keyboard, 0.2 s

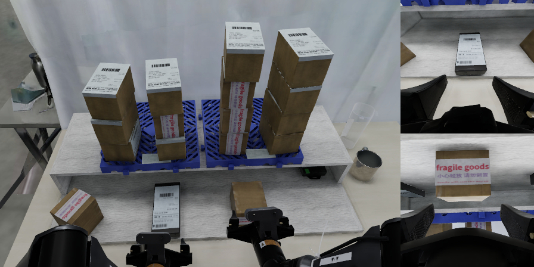R 143 705 393, -6 47 88, -100 -3 -5, 99. L -102 774 346, -1 60 80, 100 0 1, 98. Camera 828, 0 71 71, 100 0 0

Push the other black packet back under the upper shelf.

R> d1 f6 s2 k1 L> d2 f5 s1 k1 q1
